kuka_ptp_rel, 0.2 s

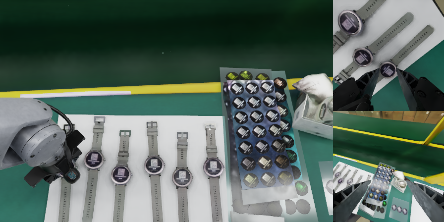R joints -30 19 35 -135 118 50 -20, 356 -294 338, 56 16 -81, 27 -96 0, 82. L joints -11 -41 58 -108 -1 9 -40, 306 248 29, -1 1 -100, -71 71 1, 40. Camera 108 23 847, 37 -2 -93, -5 -100 0

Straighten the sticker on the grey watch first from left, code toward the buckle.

L: PTP_REL {A1 0.14, A2 -0.08, A3 -0.05, A4 0.14, A5 -0.02, A6 -0.02, A7 0.15}
L: GRIP(21.4)
